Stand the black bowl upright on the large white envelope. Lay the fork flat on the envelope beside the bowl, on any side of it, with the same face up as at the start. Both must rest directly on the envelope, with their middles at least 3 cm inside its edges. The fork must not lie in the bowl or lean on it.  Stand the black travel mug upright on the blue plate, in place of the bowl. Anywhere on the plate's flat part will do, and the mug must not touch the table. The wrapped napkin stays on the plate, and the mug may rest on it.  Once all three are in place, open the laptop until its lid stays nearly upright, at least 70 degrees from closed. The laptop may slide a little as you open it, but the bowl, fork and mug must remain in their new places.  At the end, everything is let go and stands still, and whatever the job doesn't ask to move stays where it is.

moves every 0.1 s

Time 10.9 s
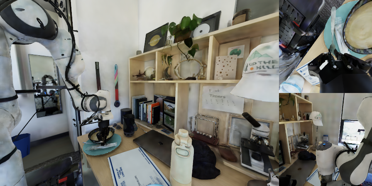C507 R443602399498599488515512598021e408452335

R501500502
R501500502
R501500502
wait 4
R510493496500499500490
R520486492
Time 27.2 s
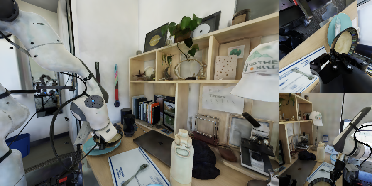C507 R453595385492587548489452587007e395448323

R525498471
R526499470502498498493
R526500470502498498493
R529500467502498499493
R526500473502498499493
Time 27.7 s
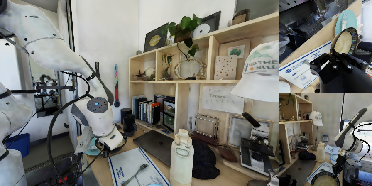C507 R462595373493588548489452587007e398448321

R529503473502498499493
R531507473502498499493
R533511471502498499493
R529512476502498500493
R523520484502498500493
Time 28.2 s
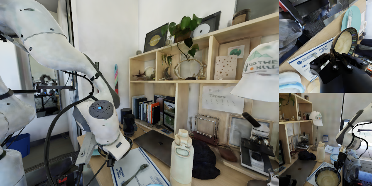C507 R471596362494588548489452587007e403448319

R517526492502498500493
R512529497502497500493
R511528499
R512526498
R513523497
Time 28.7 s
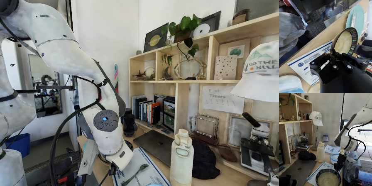C507 R472603360491587549488451586007e413450321

R512520497
R512518497
R511518497
R510518497
R510516497
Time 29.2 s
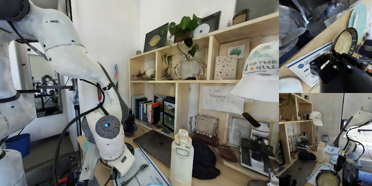C507 R473607360491587549488450586007e418452322

R509513497
R508510497
R508509497
R507508497
R507508497
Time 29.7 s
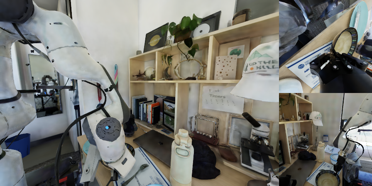C507 R474608360492587549488450586007e420452322

R506507498
R504506499
R502505499
R500505499
R499504499
